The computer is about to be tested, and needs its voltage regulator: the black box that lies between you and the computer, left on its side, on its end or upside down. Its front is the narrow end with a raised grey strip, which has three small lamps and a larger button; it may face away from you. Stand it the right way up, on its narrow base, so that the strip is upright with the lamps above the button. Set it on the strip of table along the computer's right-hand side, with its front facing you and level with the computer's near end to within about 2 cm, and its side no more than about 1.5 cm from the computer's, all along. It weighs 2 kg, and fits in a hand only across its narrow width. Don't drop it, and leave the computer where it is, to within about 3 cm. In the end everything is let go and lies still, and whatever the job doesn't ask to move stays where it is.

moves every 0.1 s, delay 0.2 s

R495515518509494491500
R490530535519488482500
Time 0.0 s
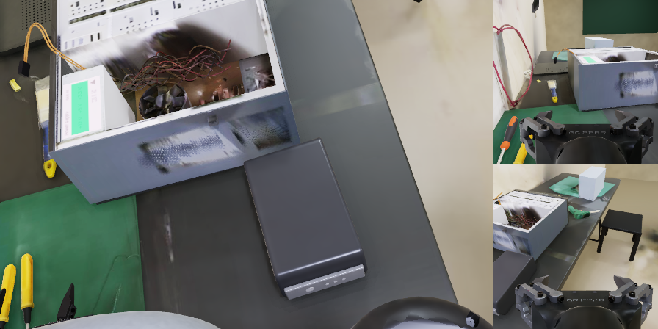C557 R555647357457557570585500553102e574612218 L388682330501526597600499499102e391628171

R483538540521486481495
R485538540521486481494
R485537540520486481493
R485537538519486482500
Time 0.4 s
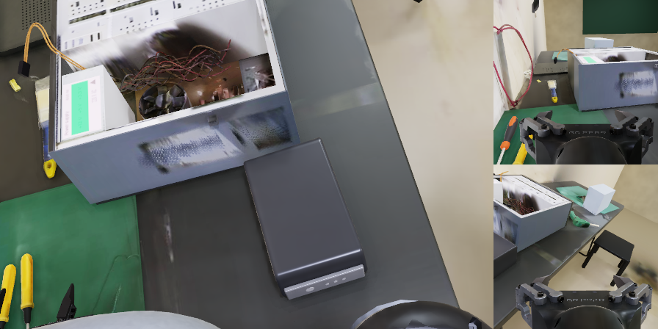C557 R550659373458546578568459561099e579615225 L388682330501526597600499499102e391628171

R482532533517485482495
R482530530515485483500
R472526529515481482494
R464526529515477479495
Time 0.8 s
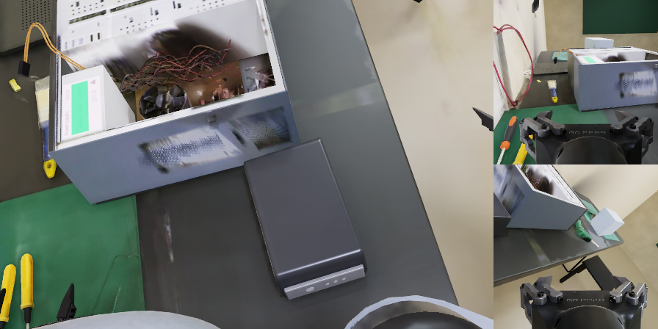C557 R542671387451535580540428556093e586616242 L388682330501526597600499499102e391628171

R455518518511472480493
R451513508507470481495
R455511496506469482494
R458513484505468483500
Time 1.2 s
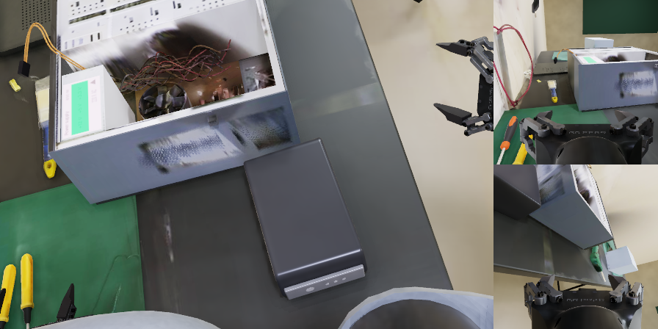C557 R524679394433538564497412548085e592608267 L388682330501526597600499499102e391628171

R467516477504470485500
R471516473503472486500
R474520466502472487500e487468546
R473519463502470488500
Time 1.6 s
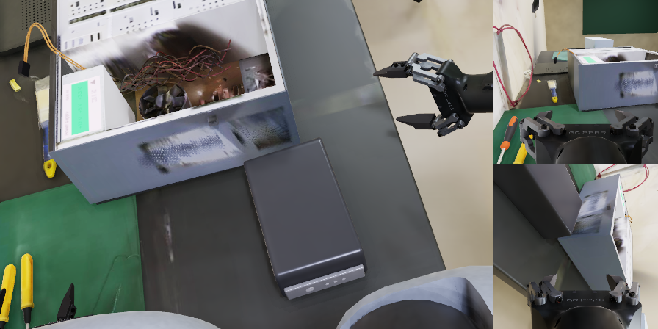C557 R509684385420550535459414531082e591590291 L388682330501526597600499499102e391628171

R473518462503469488500
R473518461503468488500
R474515464502472489500e474475545
R476512469501476491500e470474543
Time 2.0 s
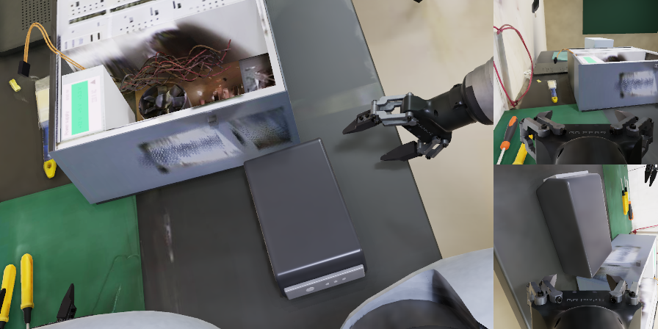C557 R498692367424564499436424499082e583579310 L388682330501526597600499499102e391628171

R484510476501482493500
R490507483501488496500
R494503491500495498500e487490513
R496500497e491491509
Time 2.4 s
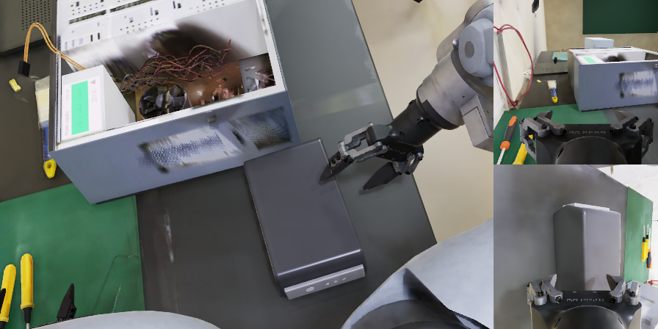C557 R493696359431571484431430483082e575573321 L388682330501526597600499499102e391628171

hold
hold
hold
hold
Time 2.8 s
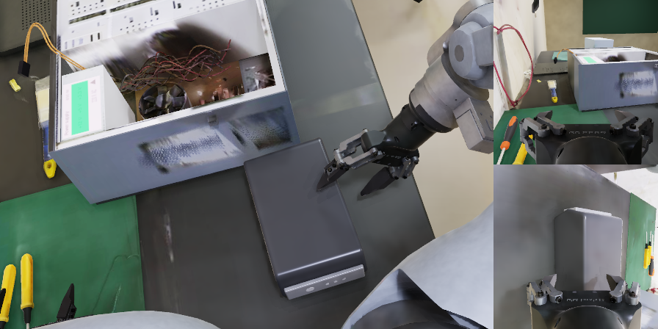C557 R492696358432571483431430483082e573571323 L388682330501526597600499499102e391628172

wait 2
L503502502500501500500e500503501
L513506506501505499500e499512505
L528512512501510498500e498524511
L541518517502515498500e497535518
L552522521502519497500e495543526
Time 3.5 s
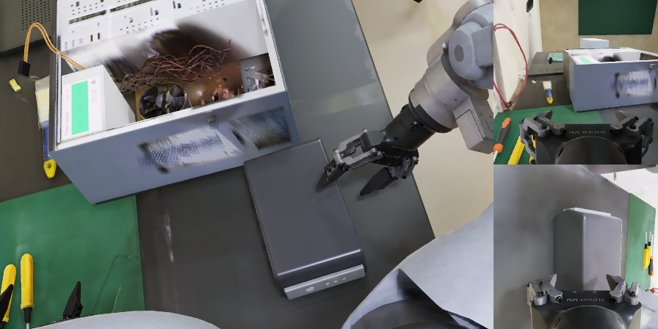C557 R492696358432571483431430483082e573571323 L394684332509525596600498492102e390634175

L560525523502523497500e494549534
L566525523502526498500e493552542
L568526521502528499500e493552549
L567526517502529500500e492549555
